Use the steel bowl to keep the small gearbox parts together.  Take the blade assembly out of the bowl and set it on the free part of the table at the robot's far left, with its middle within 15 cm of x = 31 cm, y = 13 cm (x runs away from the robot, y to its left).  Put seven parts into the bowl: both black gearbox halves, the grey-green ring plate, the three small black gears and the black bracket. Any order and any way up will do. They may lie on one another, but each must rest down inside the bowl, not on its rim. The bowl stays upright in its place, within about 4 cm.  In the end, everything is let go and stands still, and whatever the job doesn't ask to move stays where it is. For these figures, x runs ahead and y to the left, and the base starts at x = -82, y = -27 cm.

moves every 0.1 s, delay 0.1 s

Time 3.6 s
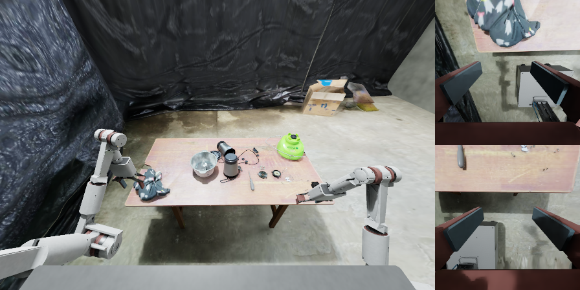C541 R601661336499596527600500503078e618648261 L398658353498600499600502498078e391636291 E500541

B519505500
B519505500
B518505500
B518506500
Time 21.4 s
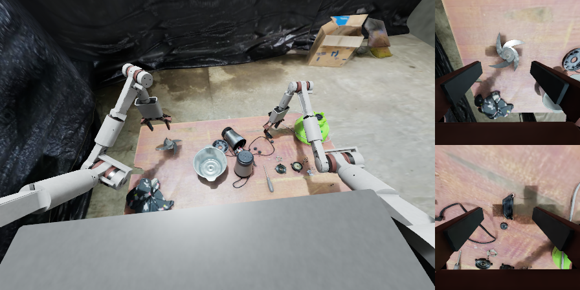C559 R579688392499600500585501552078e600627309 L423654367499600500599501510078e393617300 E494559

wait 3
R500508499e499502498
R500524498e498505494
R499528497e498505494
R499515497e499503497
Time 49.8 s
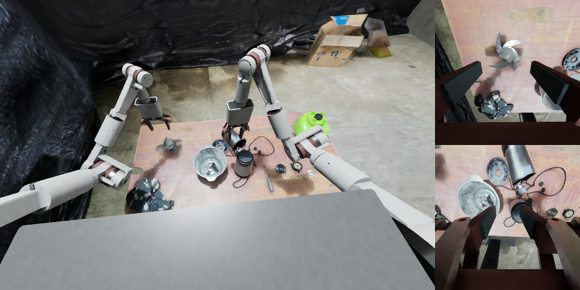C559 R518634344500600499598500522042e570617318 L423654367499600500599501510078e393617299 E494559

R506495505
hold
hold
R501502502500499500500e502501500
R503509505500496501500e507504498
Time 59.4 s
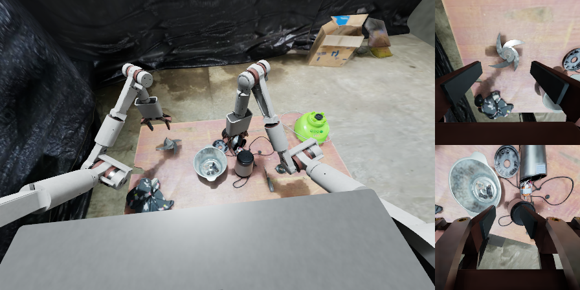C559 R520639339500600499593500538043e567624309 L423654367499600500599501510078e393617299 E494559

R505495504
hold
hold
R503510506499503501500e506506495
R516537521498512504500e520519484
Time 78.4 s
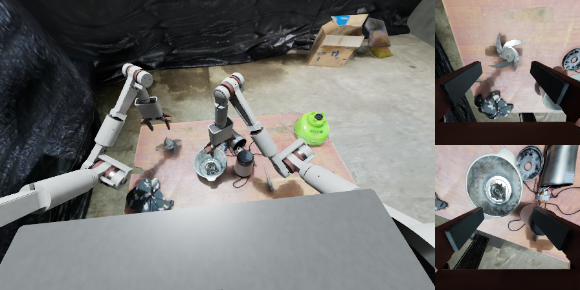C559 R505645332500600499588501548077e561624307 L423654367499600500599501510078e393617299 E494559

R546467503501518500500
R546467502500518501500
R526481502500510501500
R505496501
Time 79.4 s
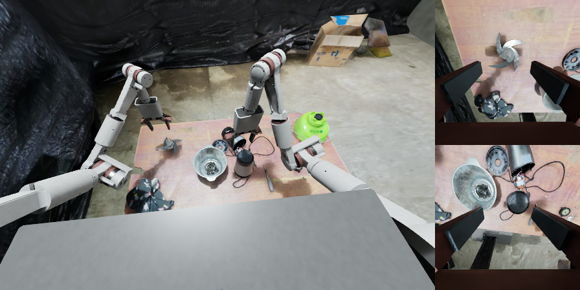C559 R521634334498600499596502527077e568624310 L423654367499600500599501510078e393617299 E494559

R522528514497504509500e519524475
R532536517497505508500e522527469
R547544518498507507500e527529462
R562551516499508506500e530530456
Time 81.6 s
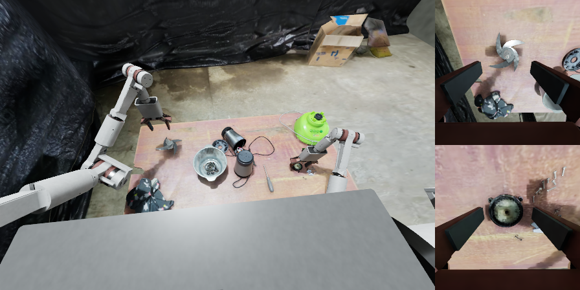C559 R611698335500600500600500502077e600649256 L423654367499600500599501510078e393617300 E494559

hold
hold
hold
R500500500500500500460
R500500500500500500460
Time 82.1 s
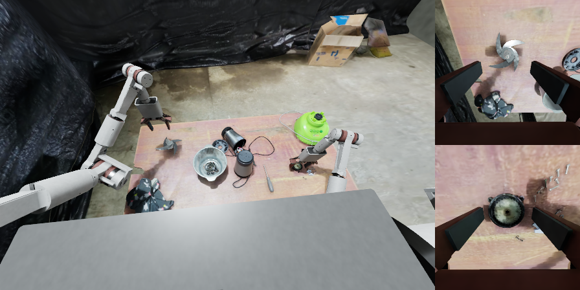C559 R611698335500600499600500502067e600649255 L423654367499600500599501510078e393617300 E494559

R500500500500500500460
R500500500500500500460
R500500500500500500460
R500500500500500500460
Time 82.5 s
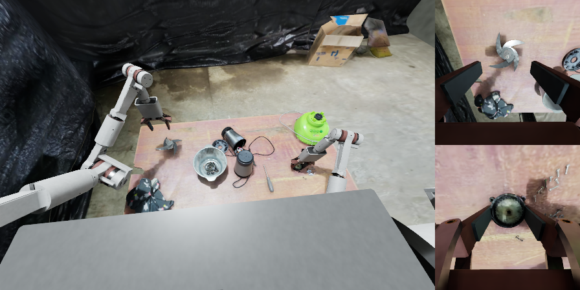C559 R611698335500600499600500502053e600649256 L423654367499600500599501510078e393617300 E494559

R500487500
R500475500
R500469502
R500468502
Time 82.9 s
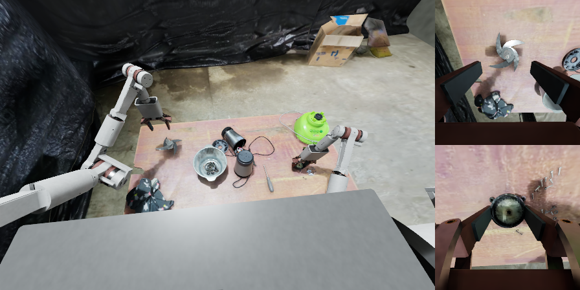C559 R610690334499600499600501503053e600648259 L423654367499600500599501510078e393617300 E494559

R489460502
R478452502
R468455502
R461460503
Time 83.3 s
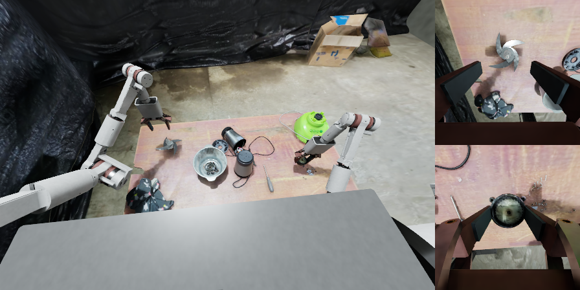C559 R602672334500600498600500502053e598646269 L423654367499600500599501510078e393617300 E494559

R456464502
R453466502
R452466502
R452466502
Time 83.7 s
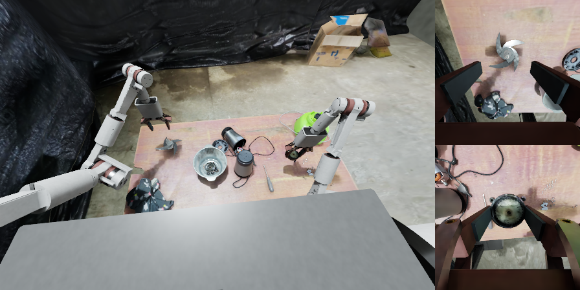C559 R583657334500600498600500502053e589644280 L423654367499600500599501510078e393617299 E494559

R473481502
R493495502
hold
hold
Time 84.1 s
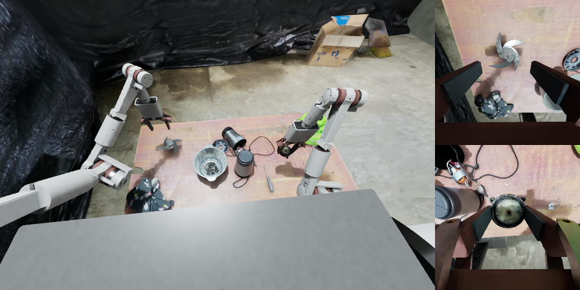C559 R575652334500600499600500503053e582641286 L423654367499600500599501510078e393617300 E494559

hold
R494501502500500501490e496500500
R478503507e488498502
R456505511499500502490e478496504
R435507514498499503490e468493506
R419508513498498502490e461490507
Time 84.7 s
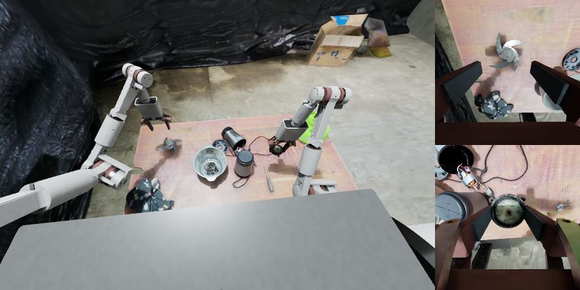C559 R559654338497600498600503501053e574639287 L423654367499600500599501510078e393617300 E494559

R409506508e457488506
R401505502e454485505
R404503495e456484503
R407502488500498499490e457482502
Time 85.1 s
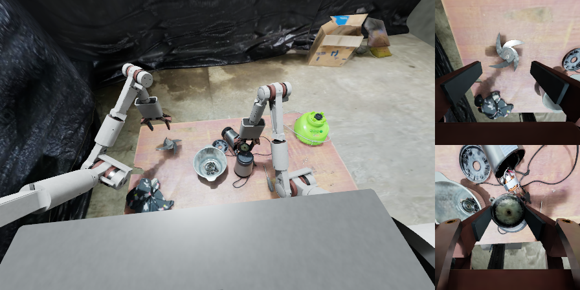C559 R524657340497600497600504502053e559635288 L423654367499600500599501510078e393617299 E494559

R420501485501499498490e463483501
R433501484502499498490e469485499
R451500485502500498490e477488498
R471500490e486492499
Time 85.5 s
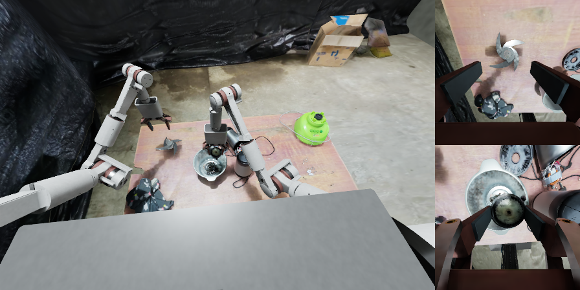C559 R490658333499600499600501502053e545628288 L423654367499600500599501510078e393617299 E494559

R489500496e495497500
R498500499
hold
hold
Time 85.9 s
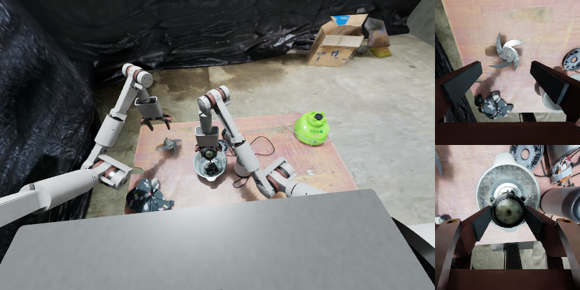C559 R487657332499600499600501502053e543628287 L423654367499600500599501510078e393617299 E494559

hold
R499509502e502503498
R498532504e508510491
R499558503e514517483
R501571499e516520478
R504568495e516518478
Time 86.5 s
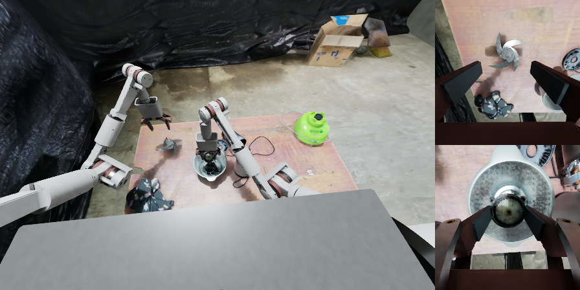C559 R485678334499600500600501502053e546632283 L423654367499600500599501510078e393617299 E494559

R504546494e511512485
R503519496e505505493
R501504499
hold
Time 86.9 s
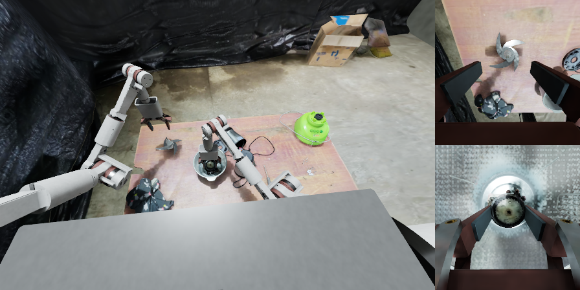C559 R486690332499600499600501502053e549636279 L423654367499600500599501510078e393617299 E494559

hold
hold
R500500500500500500514
R500500500500500500509
R500500500500500500507
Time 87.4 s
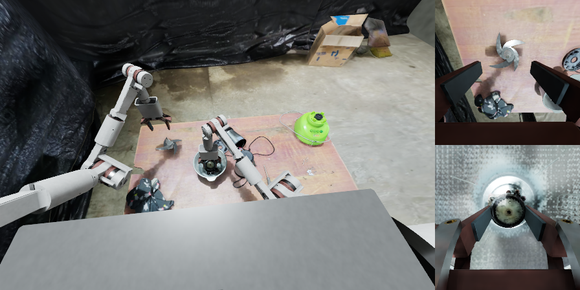C559 R486690332499600499600501502061e549636279 L423654367499600500599501510078e393617299 E494559

hold
hold
hold
R500485500
R500470500
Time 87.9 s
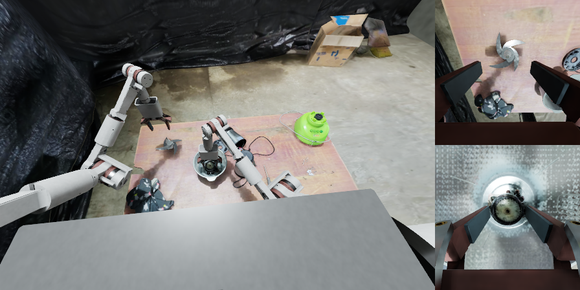C559 R487688332500600499600500502061e549635280 L423654367499600500599501510078e393617299 E494559

R499459501
R499454501e501489526
R499451502501500501518e502486531
R502453505502499500518
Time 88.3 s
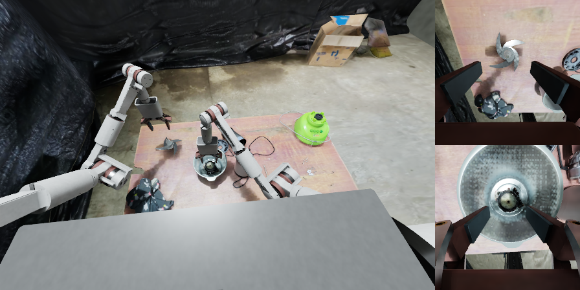C559 R487669332499600499600501502066e547630287 L423654367499600500599501510078e393617299 E494559

R499453503501500500512
R498451502
R498472501e499487520
R498492501e505495512
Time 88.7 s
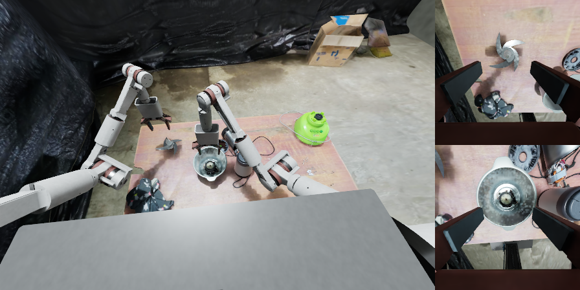C559 R486651332499600499600501503078e544625294 L423654367499600500599501510078e393617299 E494559

R502500502
hold
hold
hold
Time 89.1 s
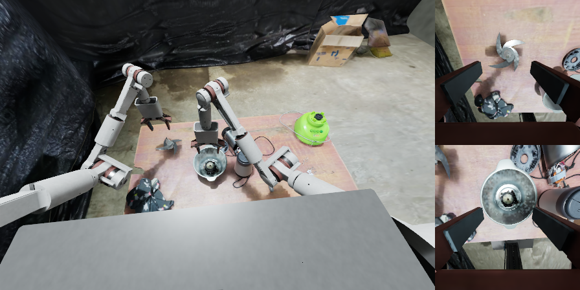C559 R486651332499600499600501502078e545624297 L423654367499600500599501510078e393617299 E494559

hold
hold
hold
hold
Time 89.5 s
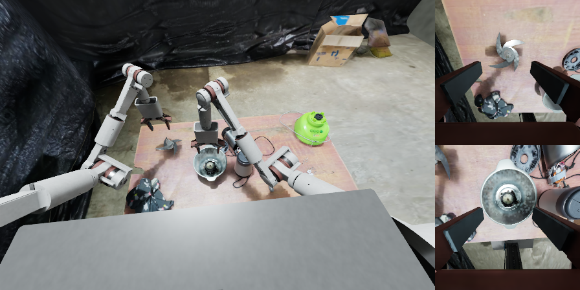C559 R486651332499600499600501502078e545624297 L423654367499600500599501510078e393617299 E494559

hold
hold
hold
hold
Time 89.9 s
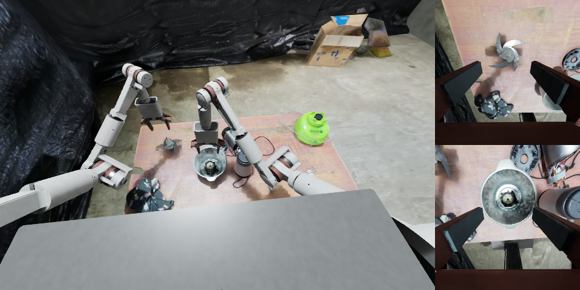C559 R486651332499600499600501502078e545624297 L423654367499600500599501510078e393617299 E494559

hold
hold
hold
hold
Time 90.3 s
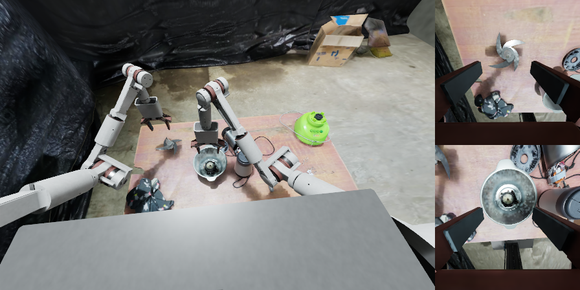C559 R486651332499600499600501502078e545624297 L423654367499600500599501510078e393617299 E494559

done
